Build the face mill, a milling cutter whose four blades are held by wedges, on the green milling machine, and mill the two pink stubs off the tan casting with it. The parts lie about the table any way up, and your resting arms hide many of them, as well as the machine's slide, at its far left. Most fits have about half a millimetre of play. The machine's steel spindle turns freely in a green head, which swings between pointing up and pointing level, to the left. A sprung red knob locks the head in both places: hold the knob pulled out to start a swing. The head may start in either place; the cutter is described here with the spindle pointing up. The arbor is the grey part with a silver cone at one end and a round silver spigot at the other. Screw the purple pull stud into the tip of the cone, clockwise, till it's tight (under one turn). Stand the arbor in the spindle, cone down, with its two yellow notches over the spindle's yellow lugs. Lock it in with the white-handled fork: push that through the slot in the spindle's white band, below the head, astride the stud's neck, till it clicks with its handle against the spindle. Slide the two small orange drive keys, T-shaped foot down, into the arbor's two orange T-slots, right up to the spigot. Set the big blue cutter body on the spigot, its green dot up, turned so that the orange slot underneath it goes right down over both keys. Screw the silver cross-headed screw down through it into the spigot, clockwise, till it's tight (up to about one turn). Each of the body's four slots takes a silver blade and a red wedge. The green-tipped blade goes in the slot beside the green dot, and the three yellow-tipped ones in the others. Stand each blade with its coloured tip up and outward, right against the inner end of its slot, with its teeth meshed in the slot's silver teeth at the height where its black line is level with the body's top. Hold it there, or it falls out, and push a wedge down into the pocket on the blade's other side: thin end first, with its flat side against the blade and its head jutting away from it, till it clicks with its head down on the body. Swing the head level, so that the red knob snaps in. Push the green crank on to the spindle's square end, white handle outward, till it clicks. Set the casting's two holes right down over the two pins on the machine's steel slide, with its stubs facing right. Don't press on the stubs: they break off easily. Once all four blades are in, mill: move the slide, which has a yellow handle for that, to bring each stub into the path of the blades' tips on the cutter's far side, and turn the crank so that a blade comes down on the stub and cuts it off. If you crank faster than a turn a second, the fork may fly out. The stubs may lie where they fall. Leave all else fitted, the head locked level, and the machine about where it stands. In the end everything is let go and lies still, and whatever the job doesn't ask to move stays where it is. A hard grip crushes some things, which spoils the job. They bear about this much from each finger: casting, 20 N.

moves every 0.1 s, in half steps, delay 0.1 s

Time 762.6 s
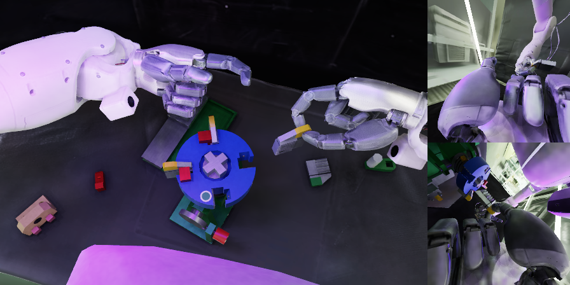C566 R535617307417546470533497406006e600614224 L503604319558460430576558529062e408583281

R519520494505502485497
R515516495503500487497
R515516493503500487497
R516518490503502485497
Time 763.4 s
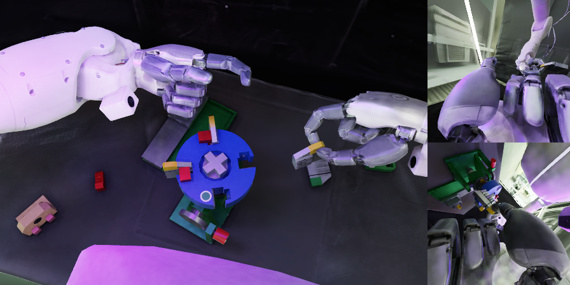C566 R542626304429566474530494405006e605609218 L503604319558460430576558529062e408583281

R517520492503502485497
R517520492503502485497
R517520492505502485497 Le498510498
R515518495503500487497e510482490 Le496512499
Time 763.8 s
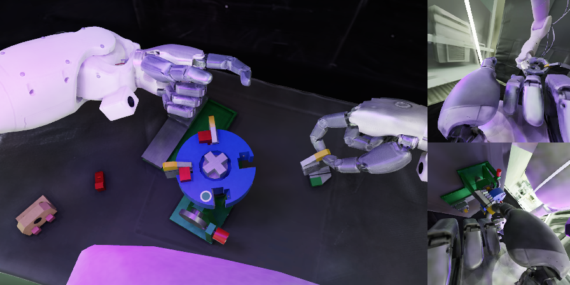C566 R545630302437574477528494404006e607607216 L503604319558460430576558529062e408583281

R515518495503500487497e508482490
R517516494505502485497
R519520492503502485497
R519520492503502485497
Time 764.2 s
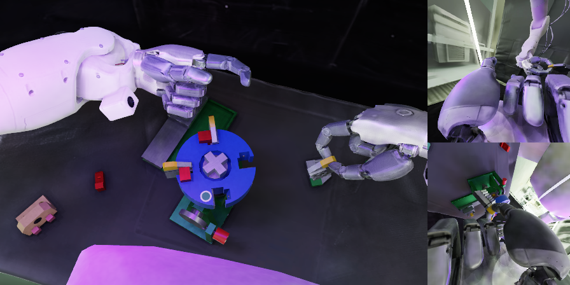C566 R549634301445581479526493404006e608605213 L503604319558460430576558529062e408584281

R515518493503502487497
R515518493503500487497
R517520492503500485497
R517518494503502485497
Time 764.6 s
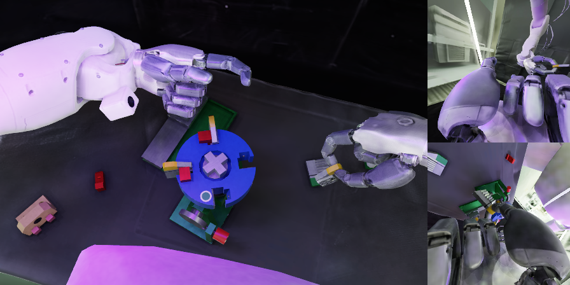C566 R552638299454587481525493403006e609603211 L503604319558460430576558529062e408585281

R517520494505502485497
R515518493503500487497
R515518493501502487497
R517520492503502485497
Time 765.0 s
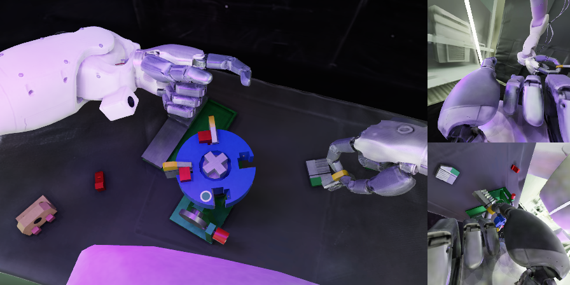C566 R555642298463592484523493403006e610603209 L503604319558460430576558529062e407585281

R517520492503502485497
R517520492505502485497
R515518495503500487497
R515518495501500487497
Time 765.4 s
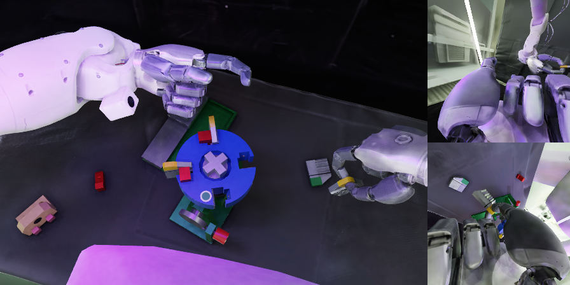C566 R559646296474596487521493403006e611602206 L503604319558460430576558529062e407585281

R517520492503502485497
R519520492505502485497 Le498512498
R517520492503500485497 Le498512498
R515518493501500487497
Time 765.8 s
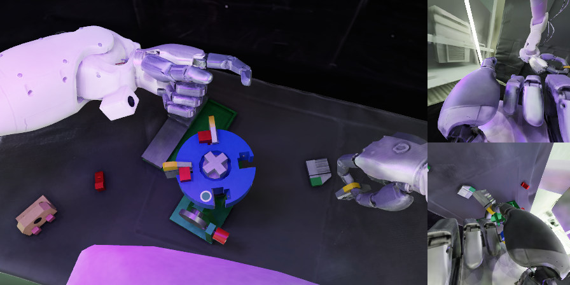C566 R562650295484598490520493402006e612601204 L503604319558460430576558529062e407586281

R515518493503502487497
R517520492505502485497
R517520492503502485497
R517520492503502485497
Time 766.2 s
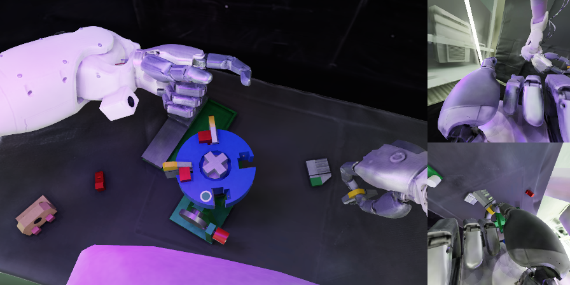C566 R566654293494600492518493402006e612601202 L503604319558460430576558529062e407586281

R515518493503500487497
R515518493503500487497
R517520492503502485497
R519520492503502485497
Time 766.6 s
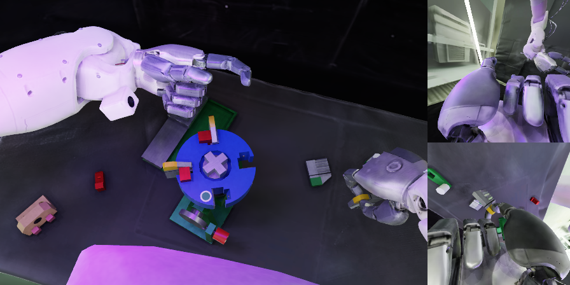C566 R569658292505600495516494402006e612601201 L503604319558460430576558529062e407586281

R519520492503502485497
R515518493503502487497
R515518493503500487497
R517520492503500485497
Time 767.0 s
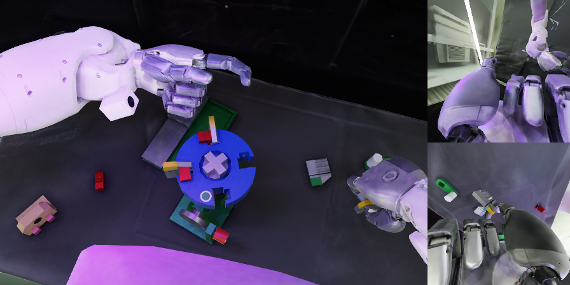C566 R572662290514599497515495401006e612601200 L503604319558460430576558529062e407586281

R517522492503502485497
R517522492503502485497
R515516493503502487497
R515516493503502487497e502490502
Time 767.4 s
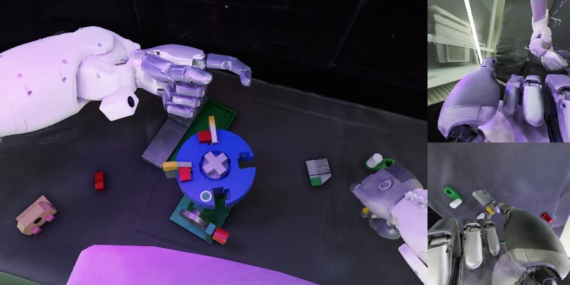C566 R575666289525597499513496401006e612601199 L503604319558460430576558529062e407586281

R517520492503500485497e503490503 Le498512498
R515516495503500487497 Le498512498
R513518493503502487497
R513518493501502487497
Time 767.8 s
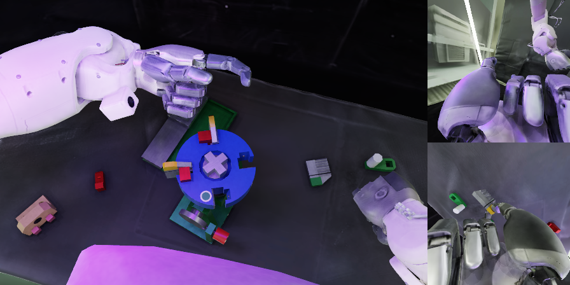C566 R579671287536593501512497401006e613600199 L503605319559460430576559529062e407587280

R509512496500500492497
R508512498501500494497
R507514496503500495497
R505514497501500496497e502488508
